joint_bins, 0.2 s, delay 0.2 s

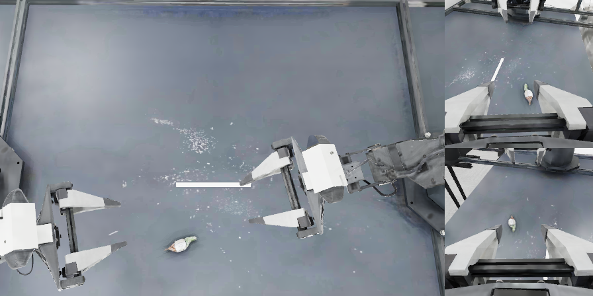R joints 1 -5 56 -17 -35 8, -54 -62 152, -22 92 -32, 97 24 2, 55. L joints -46 -10 62 -75 -56 36, -92 150 153, 21 -92 -32, -97 -23 3, 56. Camera -161 -6 795, 29 -1 -96, 0 -100 1

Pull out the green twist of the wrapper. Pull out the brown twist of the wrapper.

129 149 114 121 132 131 224 128 149 117 121 130 121 225
